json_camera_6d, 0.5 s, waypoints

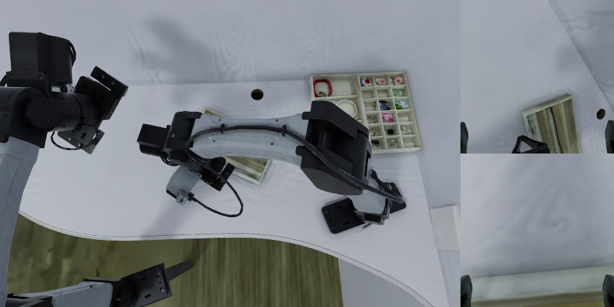R -63 39 714, 6 28 96, -84 -50 20, 97. L -243 -85 568, 7 -15 99, 54 -82 -16, 98. Camera 749, -5 -28 -96
{"right": {"position": [-0.063, 0.039, 0.714], "rotation": [-0.535, 0.819, -0.208, -0.843, -0.501, 0.199], "gripper": 0.097}, "left": {"position": [-0.243, -0.085, 0.568], "rotation": [-0.838, -0.544, -0.028, 0.541, -0.825, -0.163], "gripper": 0.098}}

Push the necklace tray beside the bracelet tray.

{"right": {"position": [0.023, -0.085, 0.711], "rotation": [-0.400, 0.887, -0.229, -0.916, -0.385, 0.111], "gripper": 0.098}, "left": {"position": [-0.243, -0.085, 0.568], "rotation": [-0.838, -0.544, -0.029, 0.541, -0.825, -0.164], "gripper": 0.098}}
